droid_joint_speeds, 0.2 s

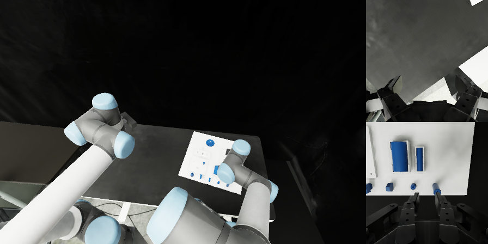R joints -215 -110 143 -123 -90 -19, 306 -301 99, -1 0 -100, -27 -96 0, 27. L joints -204 -117 115 -90 -89 18, 335 247 307, 3 0 -100, -68 -74 -2, 85. Camera -127 -43 964, 70 1 -71, 3 -100 3

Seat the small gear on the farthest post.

[0.98, 0.20, -0.18, -0.02, 0.00, 0.98, 0.68, 0.00, 0.00, 0.00, 0.00, 0.00, 0.00, 0.00]
